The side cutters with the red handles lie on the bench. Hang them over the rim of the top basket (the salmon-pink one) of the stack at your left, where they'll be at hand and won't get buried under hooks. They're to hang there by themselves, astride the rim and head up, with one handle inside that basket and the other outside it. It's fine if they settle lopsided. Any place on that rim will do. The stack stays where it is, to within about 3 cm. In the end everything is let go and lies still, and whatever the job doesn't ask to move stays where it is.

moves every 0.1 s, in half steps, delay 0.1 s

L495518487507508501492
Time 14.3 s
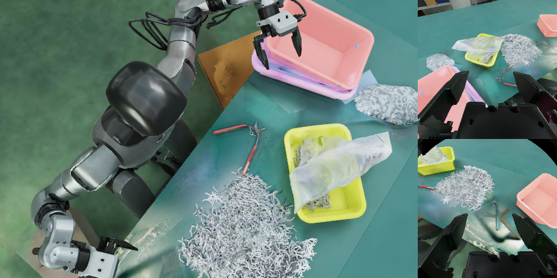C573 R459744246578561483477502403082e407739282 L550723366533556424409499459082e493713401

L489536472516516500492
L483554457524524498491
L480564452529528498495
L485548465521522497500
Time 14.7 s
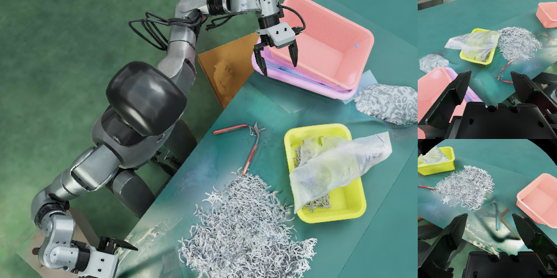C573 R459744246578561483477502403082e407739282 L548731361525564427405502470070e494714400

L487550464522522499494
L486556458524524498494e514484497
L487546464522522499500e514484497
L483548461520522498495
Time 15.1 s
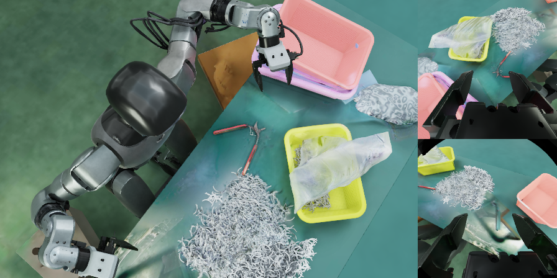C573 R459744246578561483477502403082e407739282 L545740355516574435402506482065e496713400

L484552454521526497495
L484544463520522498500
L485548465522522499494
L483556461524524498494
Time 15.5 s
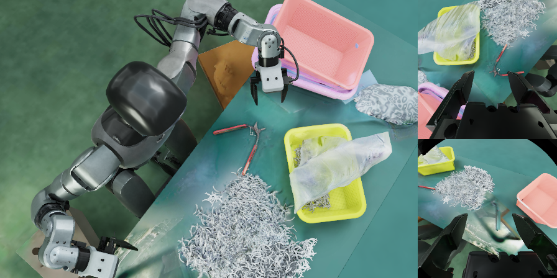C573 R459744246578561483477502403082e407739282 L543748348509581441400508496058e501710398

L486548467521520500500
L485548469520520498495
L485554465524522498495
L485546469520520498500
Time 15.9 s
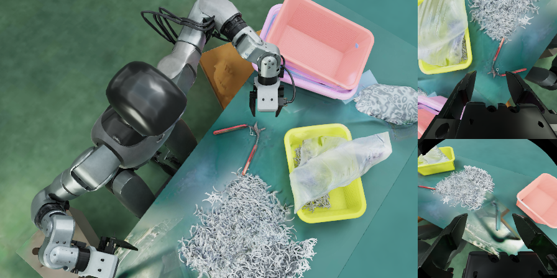C573 R459744246578561483477502403082e407739282 L540757341501588453401508512051e508708394

L485548469521518500494
L484554463521520500494
L486544467519518501500
L491540475516514500495
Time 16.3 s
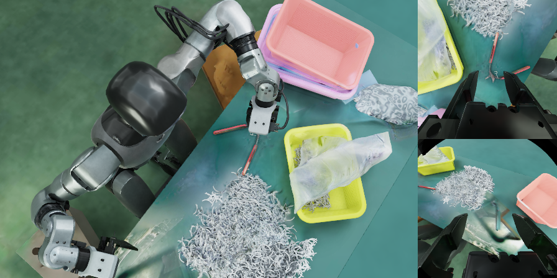C573 R459744246578561483477502403082e407739282 L537767335495594467404505527044e518704384

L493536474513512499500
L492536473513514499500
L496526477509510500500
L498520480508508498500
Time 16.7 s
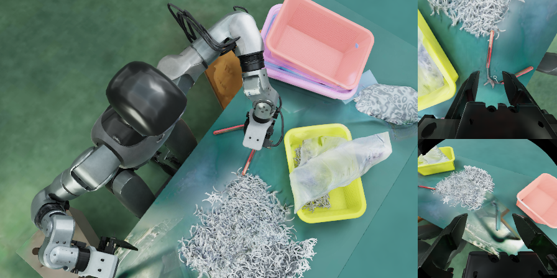C573 R459744246578561483477502403082e407739282 L535772331493597475406502535041e523702377

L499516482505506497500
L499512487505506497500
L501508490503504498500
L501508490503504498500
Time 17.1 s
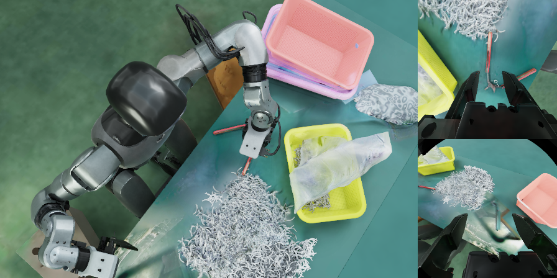C573 R459744246578561483477502403082e407739282 L534775329492598480408501539041e526703371

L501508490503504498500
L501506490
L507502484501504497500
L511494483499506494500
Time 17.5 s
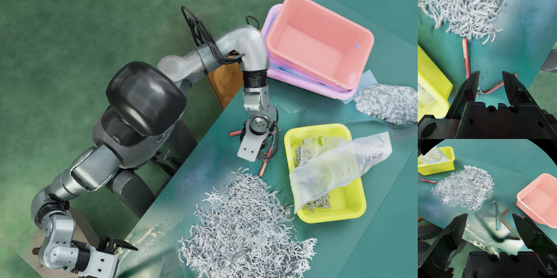C573 R459744246578561483477502403082e407739282 L532779329488598484409496540041e527705370

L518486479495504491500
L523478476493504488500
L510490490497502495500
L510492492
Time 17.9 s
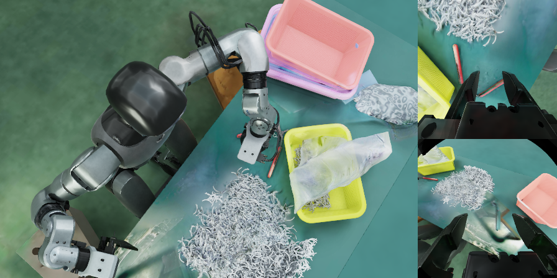C573 R459744246578561483477502403082e407739282 L534778327491598483409498541041e527708370

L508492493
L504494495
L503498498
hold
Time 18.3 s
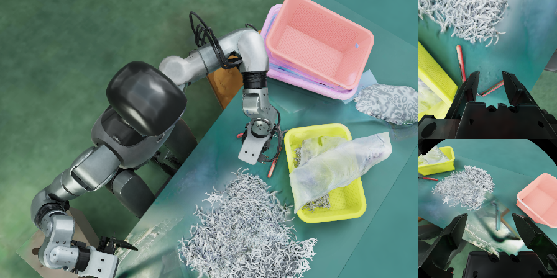C573 R459744246578561483477502403082e407739282 L534777327492598483409500542041e527708370

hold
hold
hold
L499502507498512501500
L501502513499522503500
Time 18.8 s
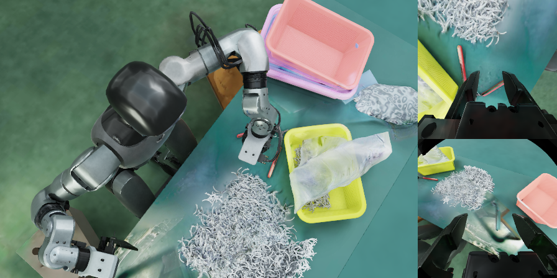C573 R459744246578561483477502403082e407739282 L534777326492598482410500544041e527708371

L504504523497534504500
L505508529497540504500
L504508532497542504500
L503508530497544504500
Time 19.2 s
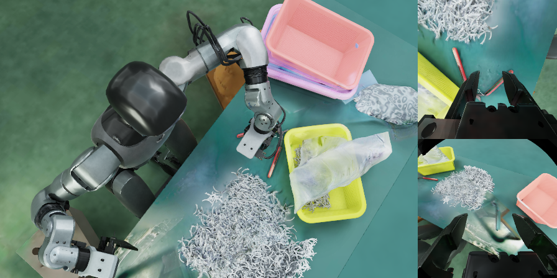C573 R459744246578561483477502403082e407739282 L535778330485597483422499562041e526708374

L504508532496544505495
L505508534496546505495
L505506534496546505500
L505506534497544504500
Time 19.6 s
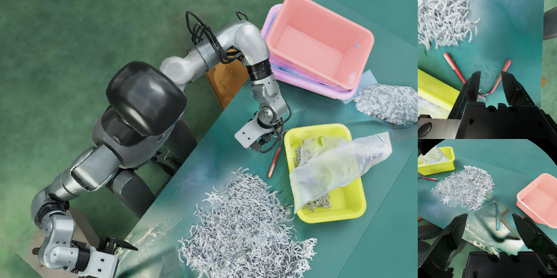C573 R459744246578561483477502403082e407739282 L536779335478596485442500582036e525708375

L503506535498544505500
L503508535498544505500
L500514530497538504500
L500522525499532503500
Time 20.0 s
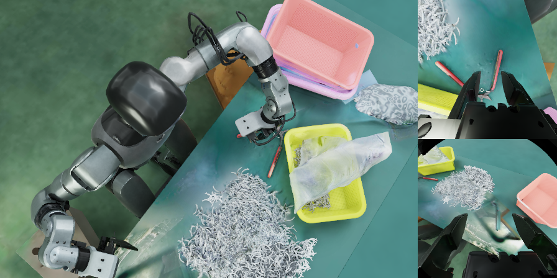C573 R459744246578561483477502403082e407739282 L536780341473596490465500594036e526709374

L497528515500518500500
L499528510500508500500
L499524507
L498520505502500499500
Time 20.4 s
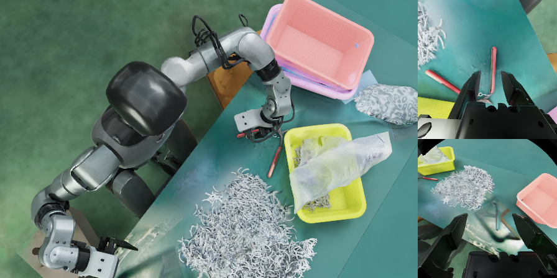C573 R459744246578561483477502403082e407739282 L536785342472596492474500597036e526711373

L498514505
L498514505
L497516504
L503512498499500498500
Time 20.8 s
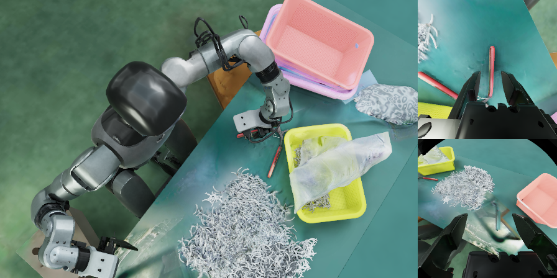C573 R459744246578561483477502403082e407739282 L535788344471596494474499597036e526713373

L509508491
L509504491
L506502494
L503500496
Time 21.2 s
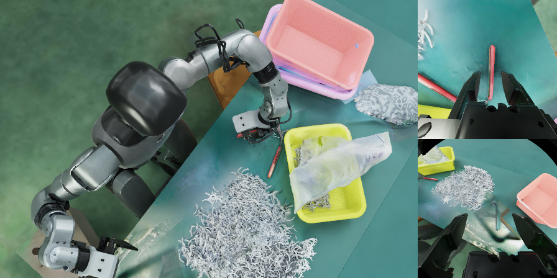C573 R459744246578561483477502403082e407739282 L536789343474596492474501597036e526715374

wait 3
L499504503500500500500
L498508505
L498506505500500500463
L501502502500500500463
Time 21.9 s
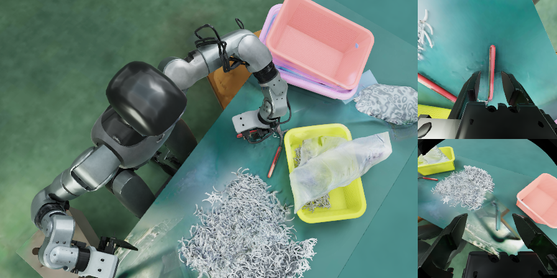C573 R459744246578561483477502403082e407739282 L535790343474596492474500597021e526715374

L502500499500500500479
L500500500500500500491
L502500499500500500491
L502500499500500500491
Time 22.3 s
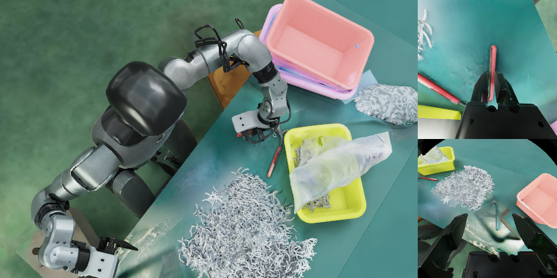C573 R459744246578561483477502403082e407739282 L535790343474596492474501597009e526715374

hold
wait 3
L496488505502500499491
L490476510503498496491
L478462519505498493491
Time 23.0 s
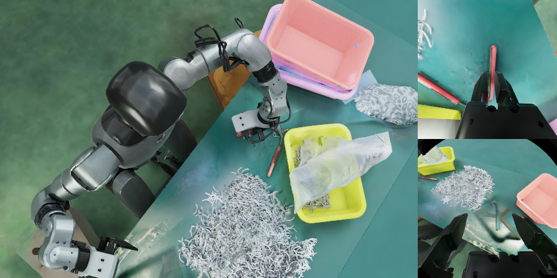C573 R459744246578561483477502403082e407739282 L535788344475597493473500596009e524713376

L469458526508498489491
L457458530509498488491
L452460533511498487491
L454466532509498488491
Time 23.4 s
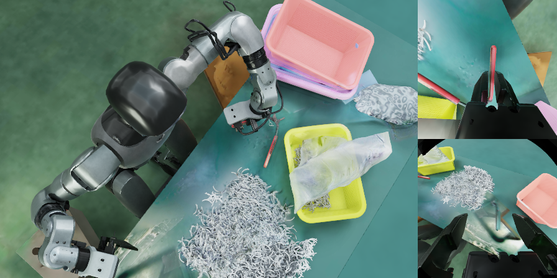C573 R459744246578561483477502403082e407739282 L529780350483598498470497595009e520706383

L459472529510500490491
L473486517506500494491
L483496507
L493500504
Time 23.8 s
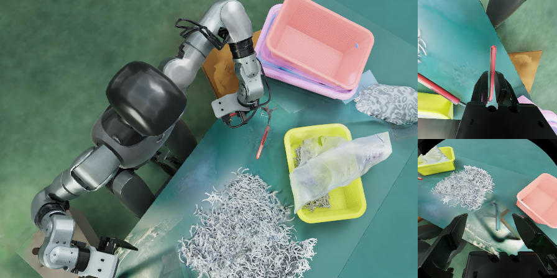C573 R459744246578561483477502403082e407739282 L525776354488599502470495595009e515702387

L497500504
L497500504
L497502504
L497502504
hold
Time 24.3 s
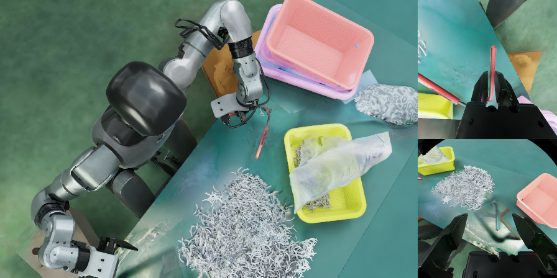C573 R459744246578561483477502403082e407739282 L524776354488599502469494595009e515701387

hold
hold
L505482522507498492491
L511464544514496483491
L518444565519492473491
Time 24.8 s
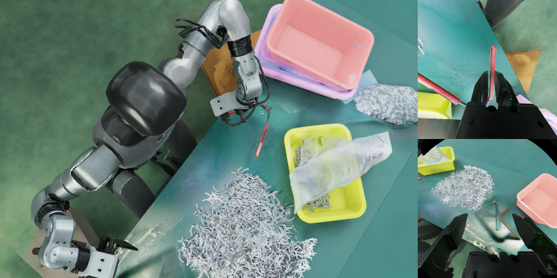C573 R459744246578561483477502403082e407739282 L525774358492600505467492594009e511699389

L521436571522494470491
L522432577525494468491
L522430577525494468491
L523430579527494467491
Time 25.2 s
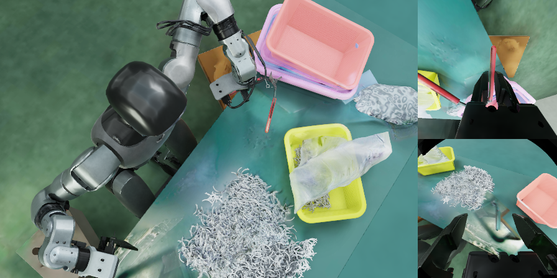C573 R459744246578561483477502403082e407739282 L529761373511597520458486590009e499692393

L523432579527494467491
L522438577527494467491
L521442575527494467491
L521450571527492467491
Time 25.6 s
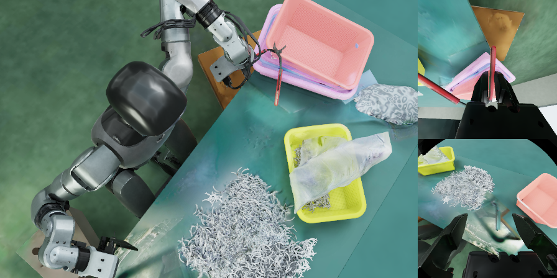C573 R459744246578561483477502403082e407739282 L533749388531587538449481584009e484687394

L520456569527492467491
L518460570527490467491
L517458573529490466491
L518458570529490466491e467522507
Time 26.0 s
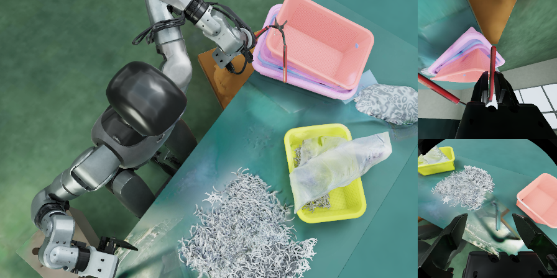C573 R459744246578561483477502403082e407739282 L535742398543574551442480579009e477688394

L517456573531490465491e471528509
L516458574530490467491
L513458577533488468491
L513486564526490472491
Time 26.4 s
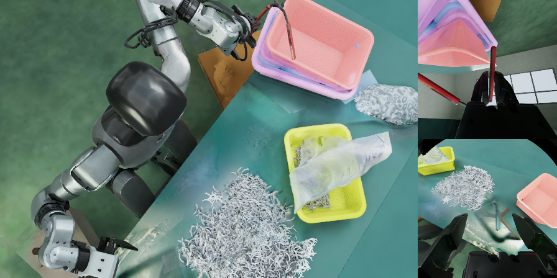C573 R459744246578561483477502403082e407739282 L538736410554555564433482572009e473693396

L510512551521492477491
L505544534514494488491
L502556520511496496491
L499556510509498500491
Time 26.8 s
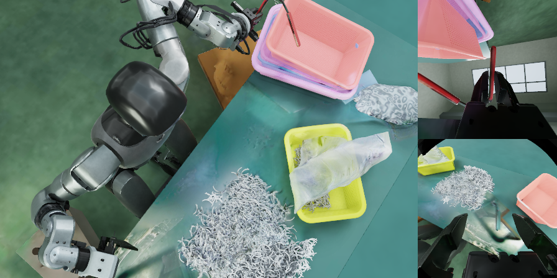C573 R459744246578561483477502403082e407739282 L540742415557545569429485569009e473701399

L499544510507498501491
L498534508507500501491
L499528507505500502491
L500522504505500502491
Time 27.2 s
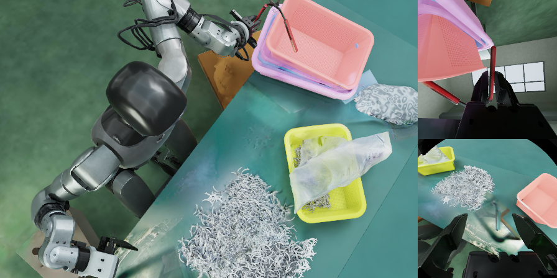C573 R459744246578561483477502403082e407739282 L539750416556544570428484568009e475708400

L502516503
L502512503
L502510503
L504508503
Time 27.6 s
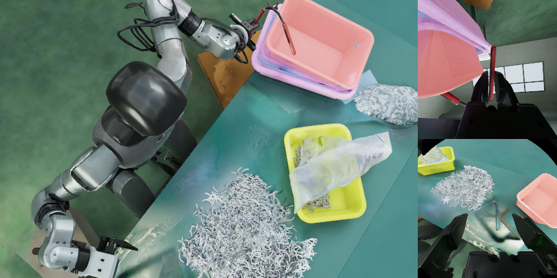C573 R459744246578561483477502403082e407739282 L539753416555544570428484567009e476711401

L504506503
L504506503
L504504503
L504498503
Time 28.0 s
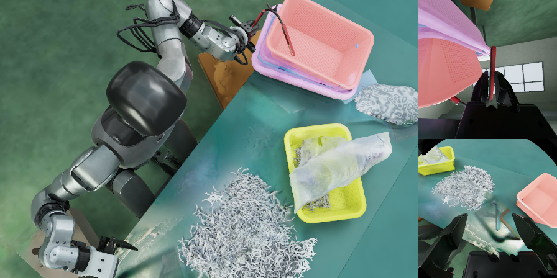C573 R459744246578561483477502403082e407739282 L539756417555544571428484567009e476712401

L504494503
L505494502
L505494502
L504492503
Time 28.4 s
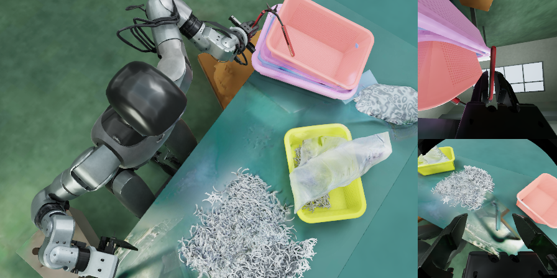C573 R459744246578561483477502403082e407739282 L539756417555544571428483567009e476713401

L503494501
L503496501
L503496501
hold
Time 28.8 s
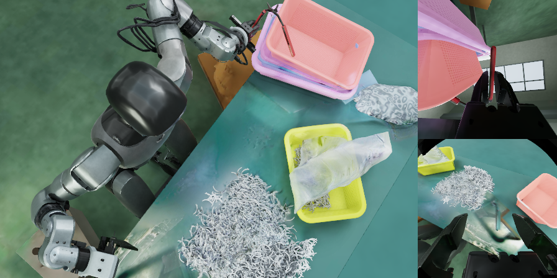C573 R459744246578561483477502403082e407739282 L539755417556543571428482567009e477712401

hold
hold
hold
L500506500
L502510499
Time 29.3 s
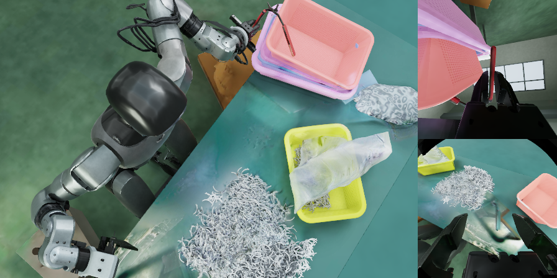C573 R459744246578561483477502403082e407739282 L539755417556543571428482567009e477713401

L502514499
L499514498
L497514499
L499516498
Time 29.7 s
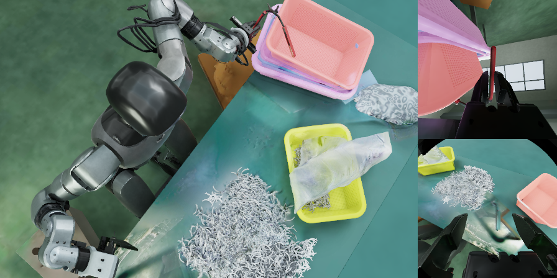C573 R459744246578561483477502403082e407739282 L540757417556543571428483567009e477714401

L500512500
L500512500
L499512498
L501516497
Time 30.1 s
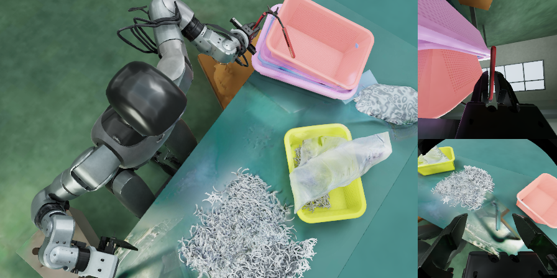C573 R459744246578561483477502403082e407739282 L540759417556543571428483567009e478716401

L499512498
L497512499e510498501
L499512498e512498500
L500514500
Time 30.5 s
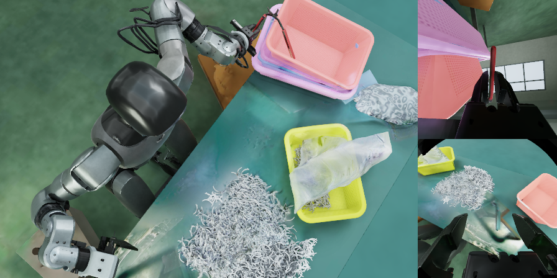C573 R459744246578561483477502403082e407739282 L540761416556543571428482567009e479717401

L497516502
L499514498
L499512498
L497512499
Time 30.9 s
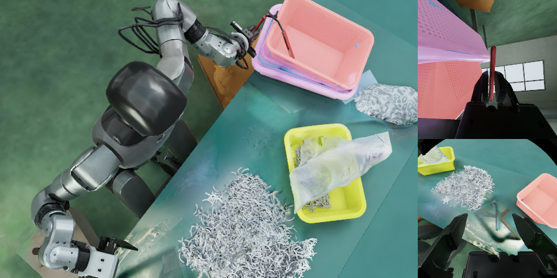C573 R459744246578561483477502403082e407739282 L540763417556543571428482567009e480718401

L497510499
L499512498e510498501
L497512499e512498500
L497512499
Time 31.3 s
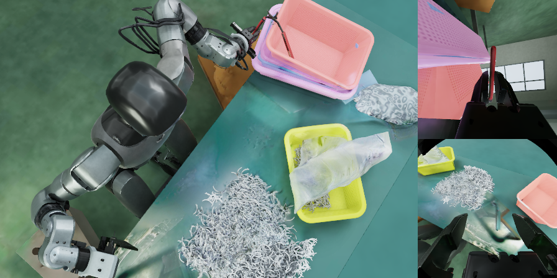C573 R459744246578561483477502403082e407739282 L541764416557542571429482568009e480718401

L494514501
L497514499
L500500500500500500491
L500500500
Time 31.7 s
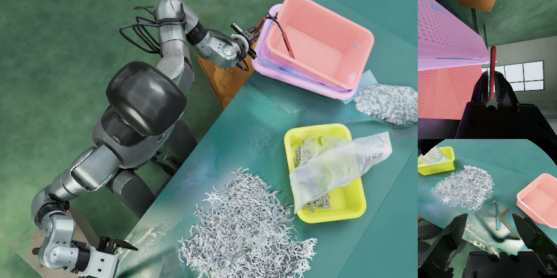C573 R459744246578561483477502403082e407739282 L541764417557541571428484567009e481718401

hold
hold
hold
hold
L499502498500500500519
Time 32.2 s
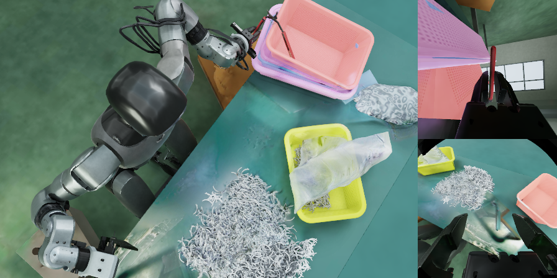C573 R459744246578561483477502403082e407739282 L541764417557541571428483567011e481718401

L499502498500500500519
L500502500500500500514
hold
hold
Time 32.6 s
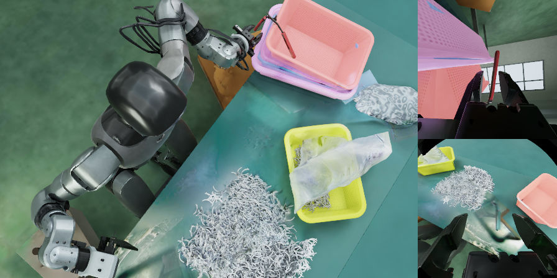C573 R459744246578561483477502403082e407739282 L541764417556541571428483567027e481718401

hold
hold
L495494491
L490488485
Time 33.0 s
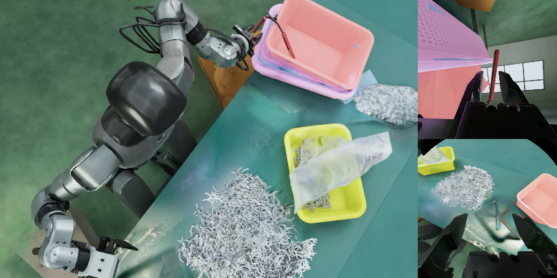C573 R459744246578561483477502403082e407739282 L541764417556541572428483567027e481718401

L478478478
L471472477
L466462475
L464456476
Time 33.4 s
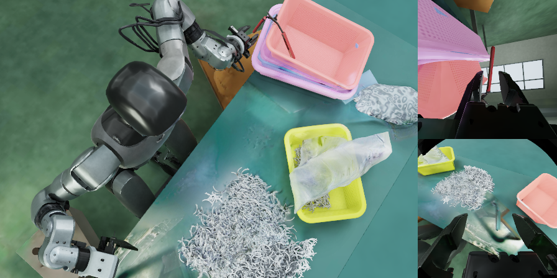C573 R459744246578561483477502403082e407739282 L536760414556541572428482567027e478714401

L464456481
L470460482
L484474488e490472494
L495488491e499484498
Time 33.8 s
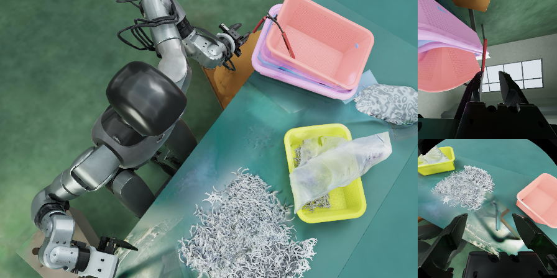C573 R459744246578561483477502403082e407739282 L530753411556541572428482567027e474708400

L500496496
hold
hold
hold
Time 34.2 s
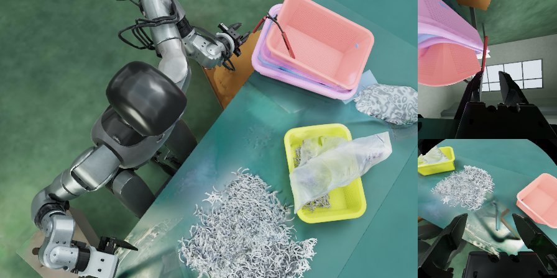C573 R459744246578561483477502403082e407739282 L530753411557541571428484567027e474707400

hold
hold
hold
hold
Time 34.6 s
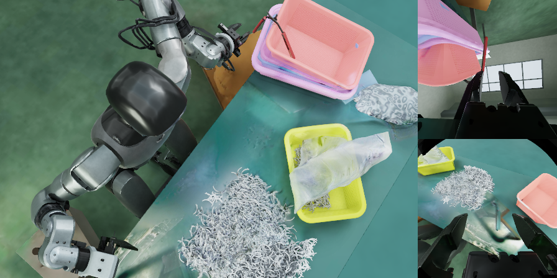C573 R459744246578561483477502403082e407739282 L530753411557541571428483567027e474707400

hold
hold
hold
hold
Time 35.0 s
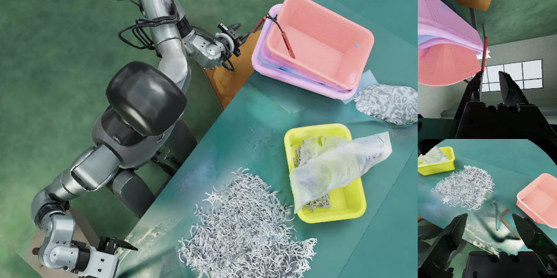C573 R459744246578561483477502403082e407739282 L530753411557541571428483567027e474707400

hold
hold
hold
hold
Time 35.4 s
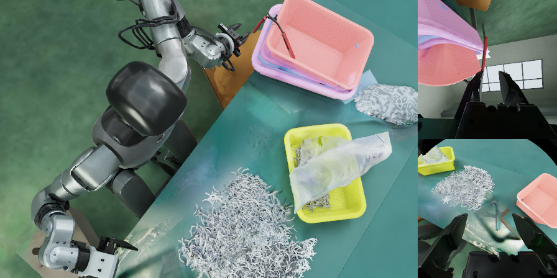C573 R459744246578561483477502403082e407739282 L530753411557541571428483567027e474707400

hold
hold
hold
hold
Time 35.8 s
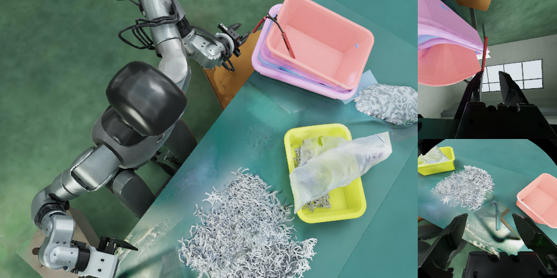C573 R459744246578561483477502403082e407739282 L530753411557541571428483567027e474707400

done
